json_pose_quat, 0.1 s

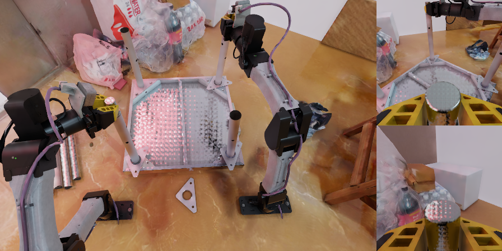R 600 -181 430, 97 23 1, 23 -97 -1, 26. L 203 197 437, 62 -75 -23, -77 -63 1, 27. Camera -145 4 900, 51 -2 -86, -4 -100 0
{"right": {"position": [0.600, -0.181, 0.430], "rotation": [0.084, -0.699, -0.078, -0.706], "gripper": 0.026}, "left": {"position": [0.203, 0.197, 0.437], "rotation": [0.270, 0.711, -0.331, 0.558], "gripper": 0.027}}

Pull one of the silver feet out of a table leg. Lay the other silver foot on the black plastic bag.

{"right": {"position": [0.599, -0.181, 0.437], "gripper": 0.000}, "left": {"position": [0.204, 0.197, 0.443], "gripper": 0.000}}
